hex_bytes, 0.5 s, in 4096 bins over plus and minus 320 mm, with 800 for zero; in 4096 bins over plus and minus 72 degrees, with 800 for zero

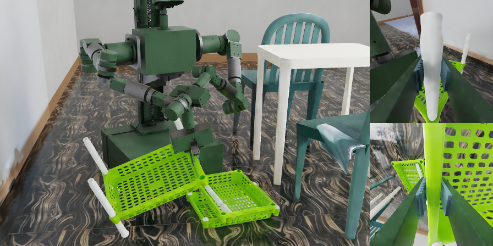R 42 705 1506, 15 94 29, -95 22 -21, 19. L -44 536 1568, -55 43 -72, -77 8 63, 22. Camera 1111, 0 34 94, 100 0 0

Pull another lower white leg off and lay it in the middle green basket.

7FC7F77F07FD8027F7FFF87E8107D75C382A82CFFF
